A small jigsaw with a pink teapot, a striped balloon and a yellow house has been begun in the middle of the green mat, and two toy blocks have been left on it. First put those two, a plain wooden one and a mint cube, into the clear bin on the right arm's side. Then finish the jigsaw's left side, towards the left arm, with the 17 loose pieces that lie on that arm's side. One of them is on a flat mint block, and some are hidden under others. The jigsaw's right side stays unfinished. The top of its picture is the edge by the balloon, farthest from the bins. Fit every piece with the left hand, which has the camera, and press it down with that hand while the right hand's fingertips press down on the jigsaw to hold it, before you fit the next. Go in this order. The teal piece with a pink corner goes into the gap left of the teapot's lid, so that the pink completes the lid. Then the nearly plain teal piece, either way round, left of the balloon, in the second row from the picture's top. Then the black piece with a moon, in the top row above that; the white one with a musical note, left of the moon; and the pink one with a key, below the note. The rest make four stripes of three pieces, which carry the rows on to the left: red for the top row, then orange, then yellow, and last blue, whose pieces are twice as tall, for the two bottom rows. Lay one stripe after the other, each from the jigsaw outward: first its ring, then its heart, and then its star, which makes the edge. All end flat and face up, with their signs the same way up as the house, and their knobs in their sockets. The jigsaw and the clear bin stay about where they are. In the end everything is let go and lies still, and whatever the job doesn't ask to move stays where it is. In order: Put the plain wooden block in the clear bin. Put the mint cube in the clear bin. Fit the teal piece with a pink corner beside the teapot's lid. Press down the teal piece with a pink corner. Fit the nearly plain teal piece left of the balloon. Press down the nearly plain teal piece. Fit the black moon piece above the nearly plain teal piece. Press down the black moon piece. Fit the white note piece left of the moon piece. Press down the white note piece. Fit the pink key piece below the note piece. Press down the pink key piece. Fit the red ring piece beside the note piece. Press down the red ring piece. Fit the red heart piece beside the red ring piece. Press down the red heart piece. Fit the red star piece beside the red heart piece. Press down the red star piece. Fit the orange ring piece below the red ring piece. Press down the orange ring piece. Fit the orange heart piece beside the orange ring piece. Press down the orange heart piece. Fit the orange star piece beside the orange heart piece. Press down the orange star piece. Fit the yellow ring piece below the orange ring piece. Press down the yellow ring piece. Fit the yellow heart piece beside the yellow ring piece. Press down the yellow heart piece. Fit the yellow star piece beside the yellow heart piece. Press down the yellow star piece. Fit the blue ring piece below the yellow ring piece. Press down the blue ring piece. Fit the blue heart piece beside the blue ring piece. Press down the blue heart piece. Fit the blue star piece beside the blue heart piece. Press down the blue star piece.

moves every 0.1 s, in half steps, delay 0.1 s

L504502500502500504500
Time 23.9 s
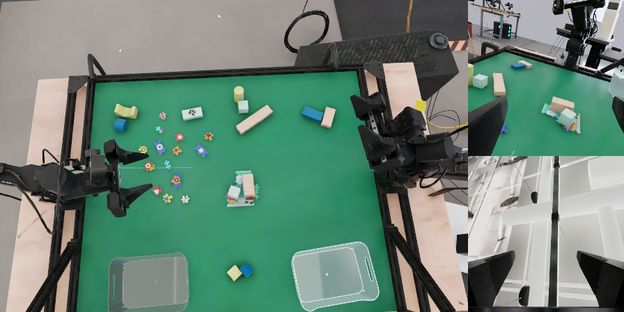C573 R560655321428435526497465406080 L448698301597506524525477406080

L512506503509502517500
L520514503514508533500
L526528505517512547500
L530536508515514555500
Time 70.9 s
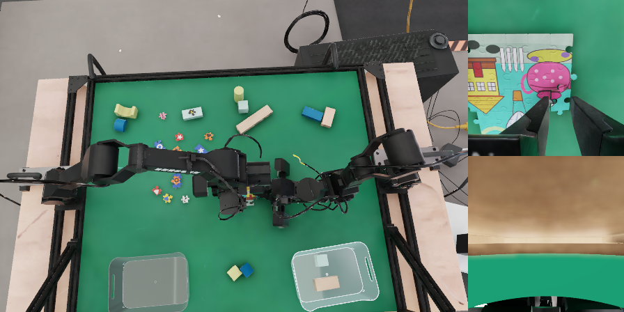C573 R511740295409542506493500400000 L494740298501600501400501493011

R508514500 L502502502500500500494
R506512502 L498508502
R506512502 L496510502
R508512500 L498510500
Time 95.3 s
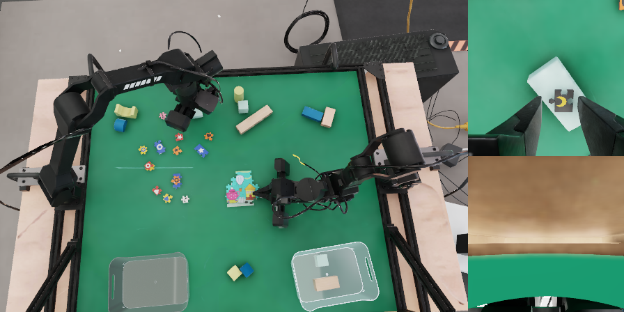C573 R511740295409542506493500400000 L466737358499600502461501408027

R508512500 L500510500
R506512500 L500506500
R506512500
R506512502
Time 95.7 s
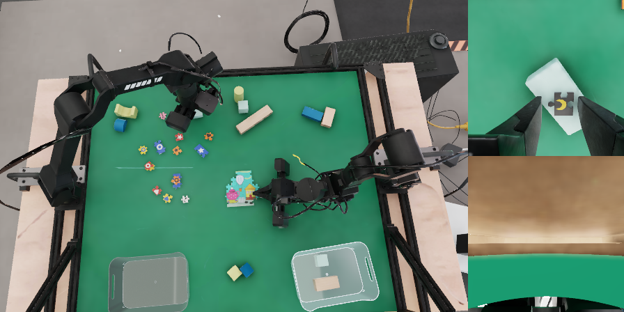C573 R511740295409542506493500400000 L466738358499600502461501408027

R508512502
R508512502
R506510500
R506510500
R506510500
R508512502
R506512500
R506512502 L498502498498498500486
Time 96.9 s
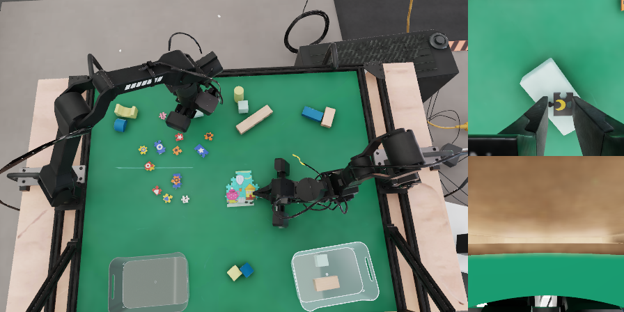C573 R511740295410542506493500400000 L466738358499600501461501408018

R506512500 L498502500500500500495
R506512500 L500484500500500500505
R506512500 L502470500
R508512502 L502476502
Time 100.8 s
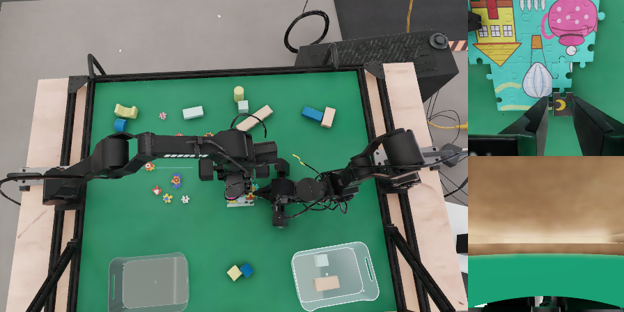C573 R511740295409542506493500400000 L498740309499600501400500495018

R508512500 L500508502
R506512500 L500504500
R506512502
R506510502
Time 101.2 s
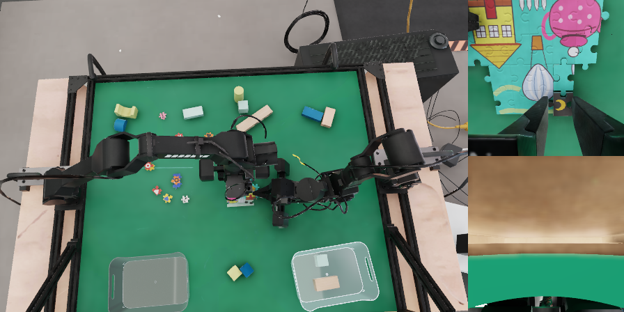C573 R511740295409542506493500400000 L498741309500600501400500495018

R508512500
R506512500
R506512500
R508512502
R508512502
R506512500 L498502500
R506510500
R508512500
R506512502
R506512502
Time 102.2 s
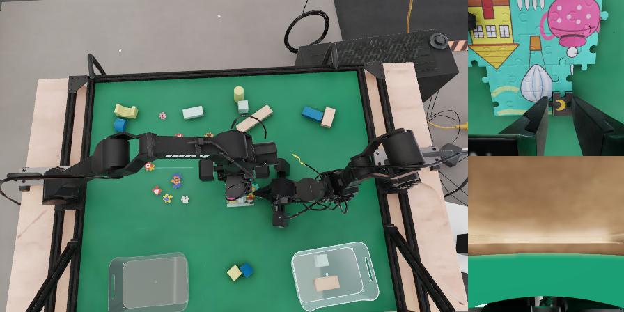C573 R511740295409542506493500400000 L498741309499600501400499495018

R506512502
R506510502
R508512500
R506512500
R506512500
R506512502
R508512502
R508512500 L500500502500500498514
R506512500 L500500500500500500507
R506510500
R506510502
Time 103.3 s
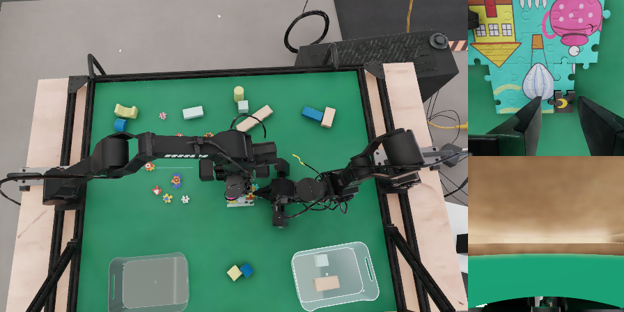C573 R511740295409542506493500400000 L498741309500600501400500495026

R506512502
R506512502
R506510500
R508512500 L498496500
R508512500 L498494502
R506512500 L500496500500500500475
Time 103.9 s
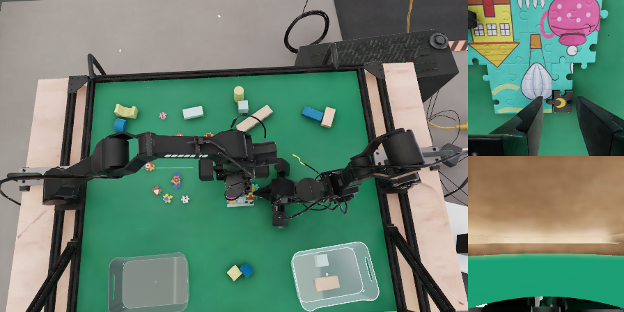C573 R511740295409542506493500400000 L498741309500600501400500495025

R506512502 L500500500500500500475
R508512502 L500502500500500498487
R506510500 L498506500
R506510500 L498508500
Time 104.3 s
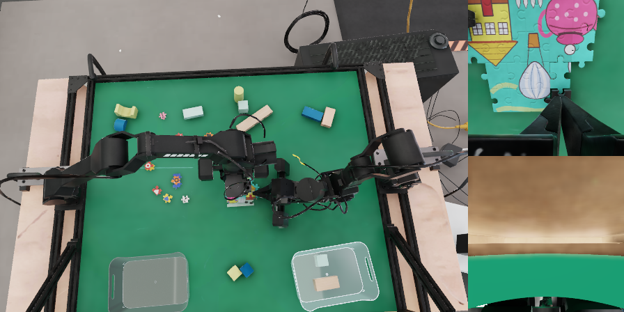C573 R511740295409542506493500400000 L497740309499600501400500495000

R506512500 L498508500
R508512502 L498510500
R506512500 L496514498
R506512502 L496514500
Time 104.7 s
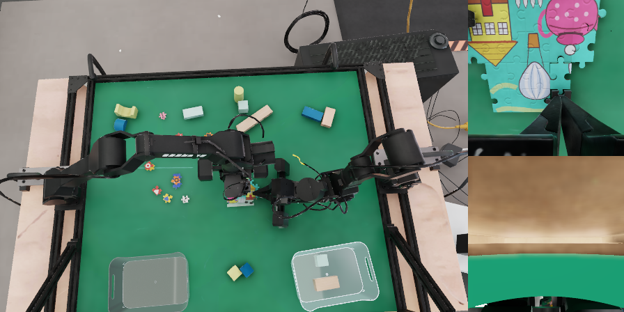C573 R511740295409542506493500400000 L497741309501600502400501495000

R506510500 L496512500
R508512500 L496510500
R506512502 L496510500
R506512502 L498510500
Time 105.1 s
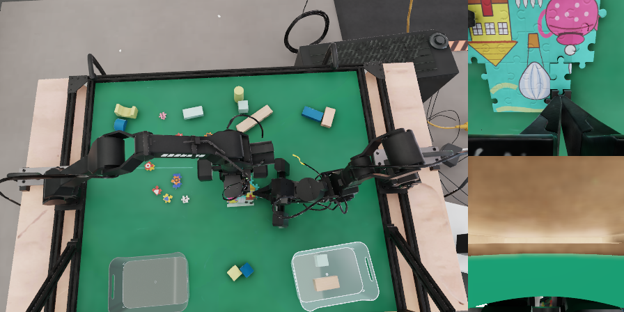C573 R511740295409542506493500400000 L497741309502600502400502495000

R506510502 L496512498
R508510500 L498508498
R508512500 L496510500
R506512500 L496510498
R506512500 L500500498
R506510500 L502490500
R506512500 L500482500500500502535
R506512500 L496474500500500502535
R506512502 L494484498500500502527
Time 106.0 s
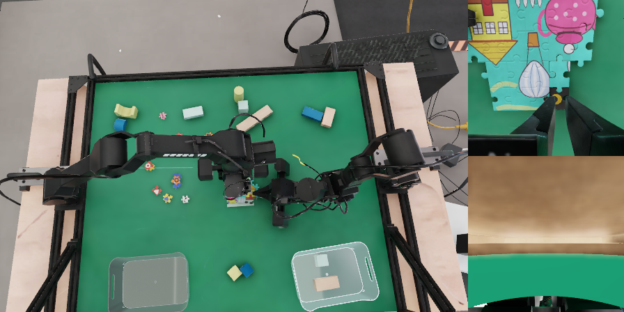C573 R511740295409542506493500400000 L497740309500600501400500495008

R508512502 L500492500500500500507
R506510500
R506512500
R506512502
R508512500
R508512500
R506512500
R506512502
R506510502 L502504498500502500465
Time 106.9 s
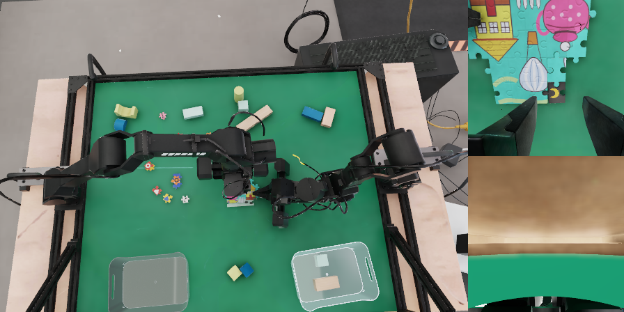C573 R511740295409542506493500400000 L497738309500600501400500495034

R508512500 L504508498500500500465
R508512500 L506508500500500500478
R506512502 L504506500
R506512502 L504504498
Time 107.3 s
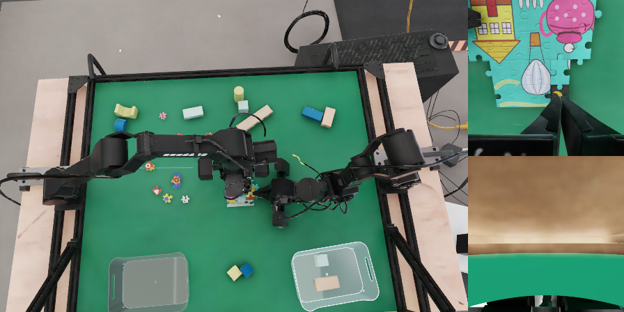C573 R511740295410542506493500400000 L498739309500600501400500495000

R506510500
R508512500 L498506500
R506512502 L498506500
R506510502 L496510500
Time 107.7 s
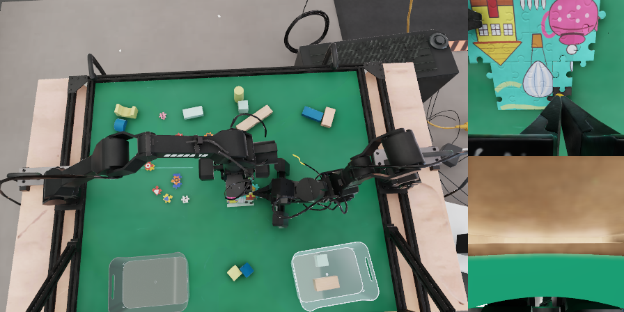C573 R511740295409542506493500400000 L498740309499600501400500495000

R506510502 L496510500
R506512500 L496510500
R508512500 L496510500
R508512500 L494510500
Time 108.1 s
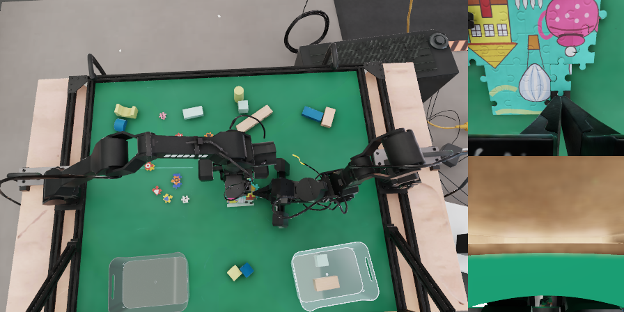C573 R511740295410542506493500400000 L498741309500600501400500495000

R506512500 L496510500
R506512500 L496510500
R508512502 L496506500
R506512502 L496506500
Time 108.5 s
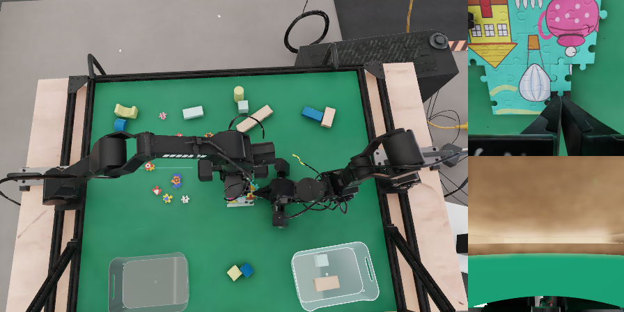C573 R511740295409542506493500400000 L498741309501600501400501495000

R506512502 L498506500
R506512500 L496508500
R508512500 L496508500
R508512500 L496508500
R506512502 L496506500
R506510500 L496506500
R508512502 L496506500
R506512502 L498498500
R506512500 L500490500
R506512500 L500478500500516500532
R508512502 L496470500502532500532
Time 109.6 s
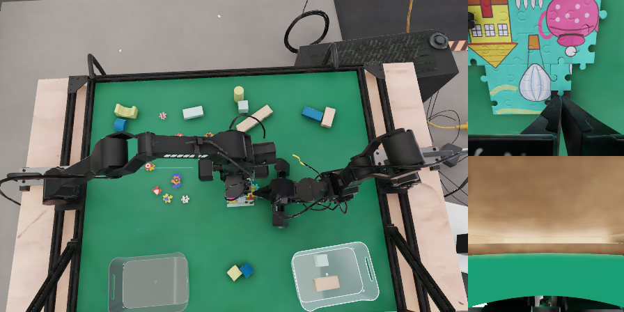C573 R511740295410542506493500400000 L498741309500600501400500495000

R508512502 L496480500502560500525
R506512500 L498494500502580500506
R506512500 L500498502500554500500
R506510500 L500498500500518500500
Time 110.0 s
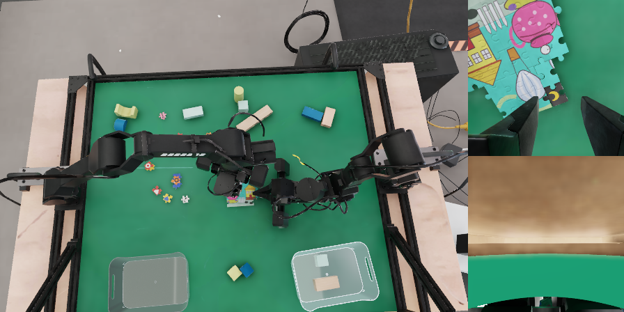C573 R511740295409542506493500400000 L497737309500600501407499537032

R508514500
R506512500
R506510500
R508512500
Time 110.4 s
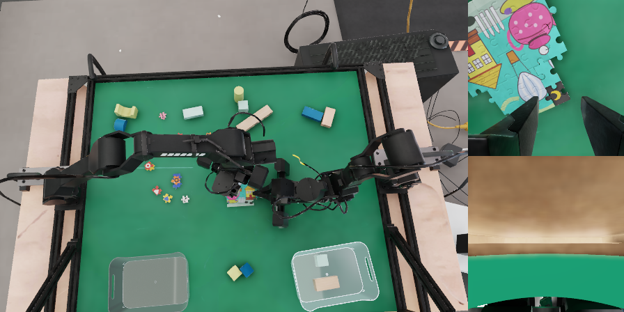C573 R511740295409542506493500400000 L497737309500600501408500539032

R508512502
R506510500
R506510500
R506512500
R506510500
R506512502
R508512500
R506512502
R506510500
R506512500
R506512500
R508512500
R508512500
R506512500 L496500498500504500500
R506512500 L487498487500516500500
R506512502 L473496479500532500500
R508514500 L460496468500546500500
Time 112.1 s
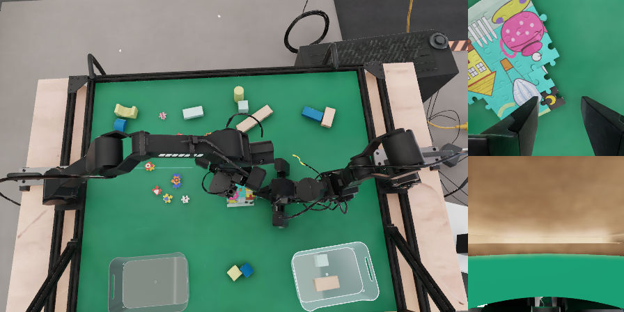C573 R511740295409542506493500400000 L495737308500600501411499545032

R506510502 L448498461502556500500
R506510500 L438500457502564500500
R508512502 L426504458500568500500
R506512500 L420506460500570500500
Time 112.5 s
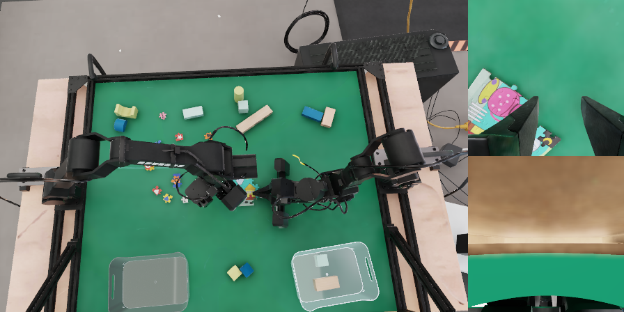C573 R511740295410542506493500400000 L484736300500600501435499576032

R506512502 L418508463502566500500
R506510500 L422510468502560498500
R506510500 L431510474500552498500
R508512500 L445512483500540500500
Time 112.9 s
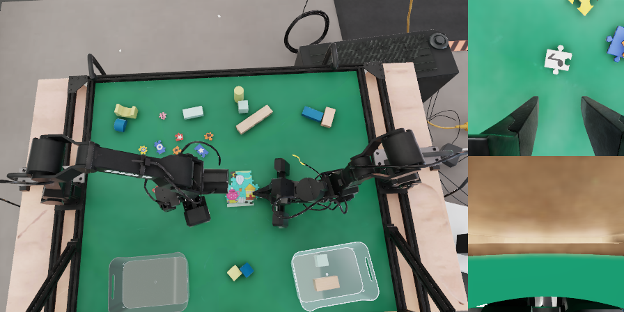C573 R511740295410542506493500400000 L469737293501600500474500597032

R508512500 L468506490500524500500
R506512502 L486504495500510500500
R506512500
R506512500
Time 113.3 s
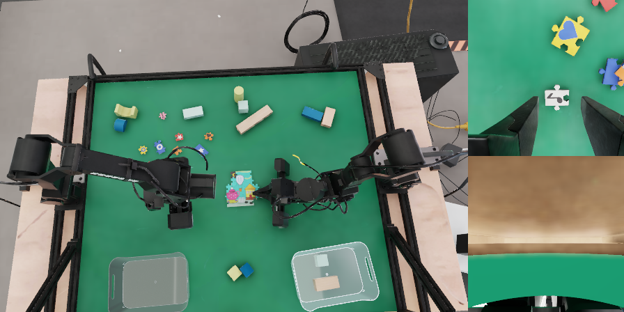C573 R511740295410542506493500400000 L463738291501600500489500599032

R506512500
R506510502
R508512502
R506512500
R506510500
R506512500
R508512500
R506512502
R506512502
R506510500
R506512500
R506512500
R506512502
R508512502
R508512500 L502502498
R506512500 L502506498
R506510502 L504508496500498500500
R508512502 L502510498
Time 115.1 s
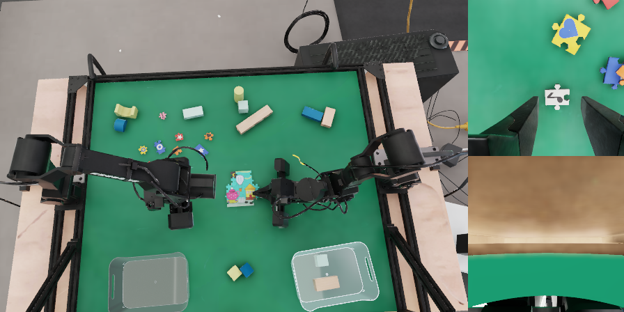C573 R511740295410542506493500400000 L463739291501600500489500599032

R508512500 L502510498
R506512500 L502508500
R506510500 L500508500
R506512500 L500508500
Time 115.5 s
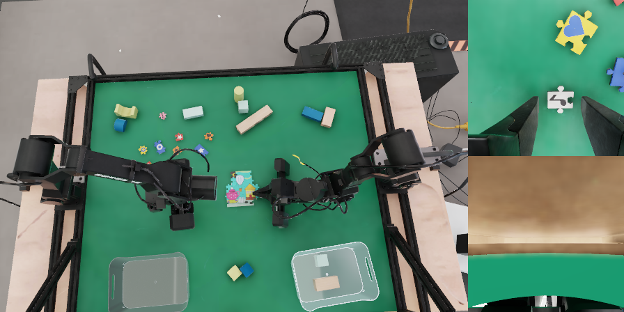C573 R511740295410542506493500400000 L464741291501600500488500599032

R506512502 L500510500
R506512500 L500506500
R508512500
R508512500
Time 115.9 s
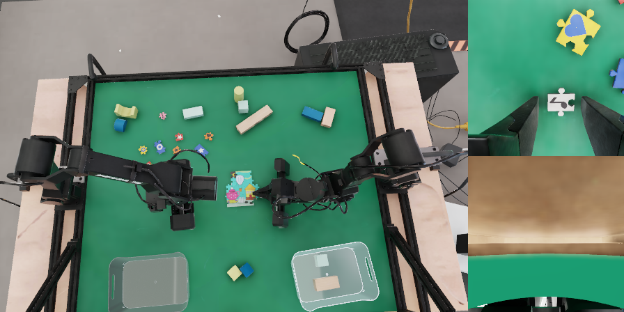C573 R511740295409542506493500400000 L464742291501600500488500599032

R506512500
R506512502
R506510502
R508512500
R506512500
R508512502
R506512502 L500502500500498500481
R506510500 L500502500500498500481
R508512498 L500500500500500500488
R508512500 L498502500500500500495
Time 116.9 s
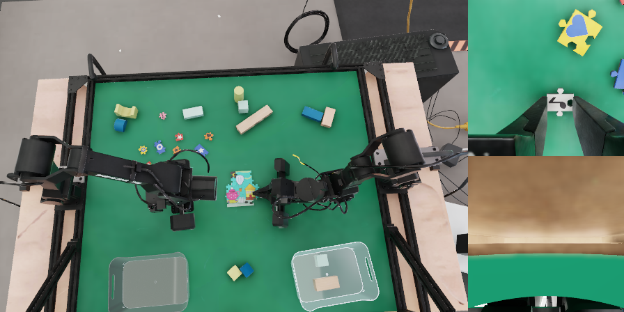C573 R511740295410542506493500400000 L464742291501600500488500599019

R506512500 L500500500500500500495
R506512500 L498502500500500502495
R506512500 L500484500500484500505
R506512502 L500466500500468500500
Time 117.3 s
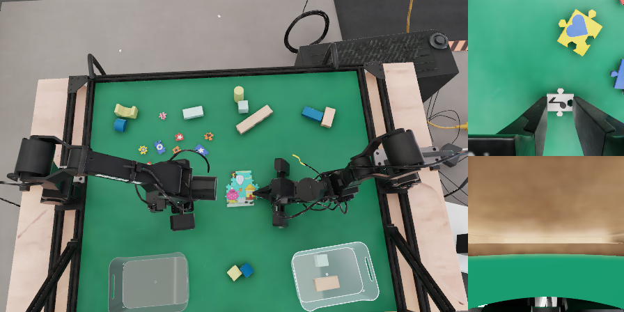C573 R511740295409542506493500400000 L464742291501600500487500599019

R506512502 L502472498498428500500
R508512502 L502488498496398500500
R508510500 L502498498496384500500
R506510502 L502498500498384500500
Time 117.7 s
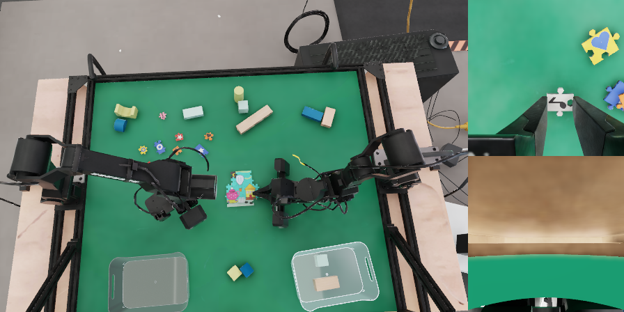C573 R511740295409542506493500400000 L463738291501600500438500578019

R506512500 L502498500498384500500
R506512500 L502498500498384500500
R506512502 L502500500498384500500
R506510500 L502498500498386500500
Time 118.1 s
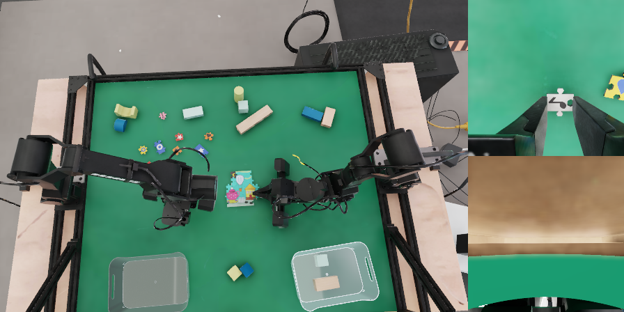C573 R511740295409542506493500400000 L463738291501600501400501509019

R506512500 L500498498496386500500
R506512500 L500498498496384500500
R508512500 L500500500498430500500
R508512500 L502498500500476500500
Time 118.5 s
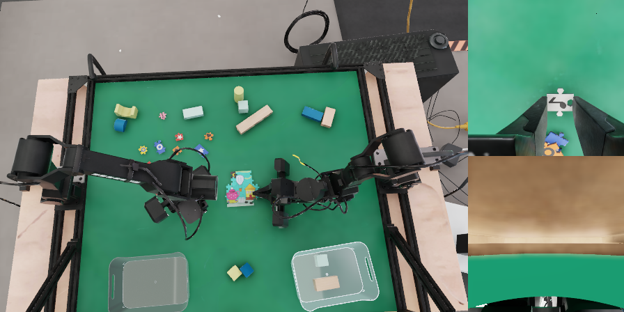C573 R511740295409542506493500400000 L463738291500600502422501437019

R506512500
R506510502
R506512502
R508512500 L504498500
